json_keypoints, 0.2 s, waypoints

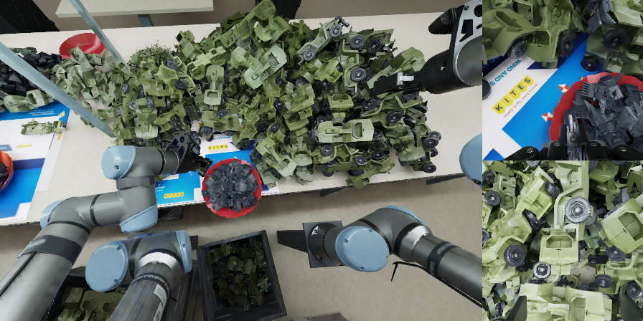R 381 -404 415, 46 -2 -89, 1 -100 2, 88. L 312 101 154, 29 -52 -80, -75 -65 14, 13. Camera 70 2 759, 37 -4 -93, -6 -100 2
{"right": {"points": [326.1, -402.3, 521.7, 381.2, -350.6, 414.1, 381.7, -458.2, 416.5]}, "left": {"points": [276.9, 162.5, 250.1, 299.5, 89.7, 155.9, 324.5, 111.3, 151.1]}}

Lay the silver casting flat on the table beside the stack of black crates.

{"right": {"points": [326.1, -402.3, 521.8, 381.2, -350.6, 414.2, 381.7, -458.2, 416.6]}, "left": {"points": [287.0, 268.0, 285.0, 304.1, 192.2, 193.0, 321.4, 202.3, 190.1]}}
